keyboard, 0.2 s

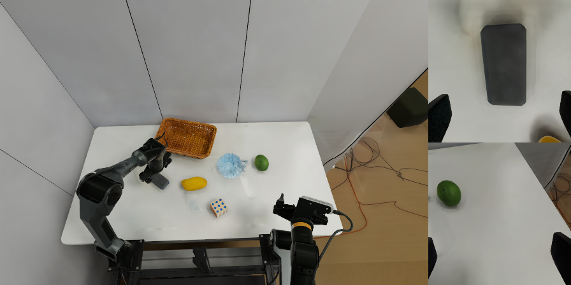R 284 769 255, 25 53 81, 97 -6 -25, 100. L -262 919 433, -19 98 3, 60 9 79, 94. Camera 1020, 0 84 54, 100 1 0

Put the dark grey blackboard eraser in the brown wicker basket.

L> a3 f20 w3 q1 x7
